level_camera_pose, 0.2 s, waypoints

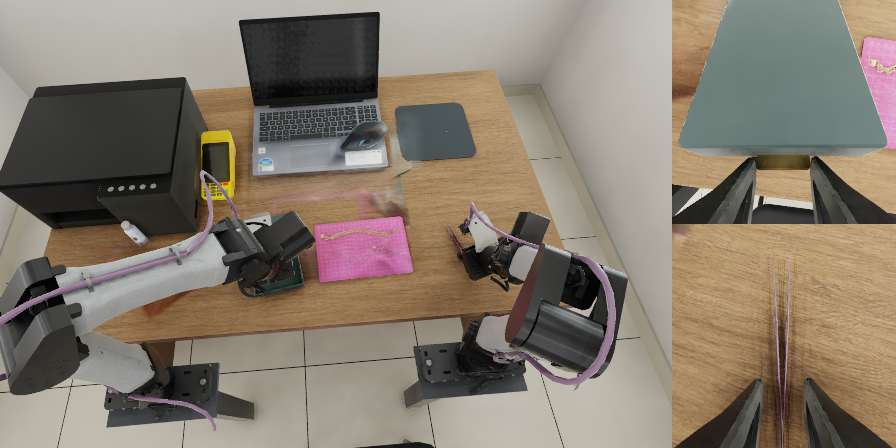R 293 840 372, -23 83 51, 92 1 39, 27. L -148 737 302, -6 93 36, 97 -3 23, 35. Camera 858, -1 88 47, 100 2 0
R573710343477583551592501539027 L463684325494593536597497523035

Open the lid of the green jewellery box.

R573710343477583551592501539026 L462676329498600504599501515031
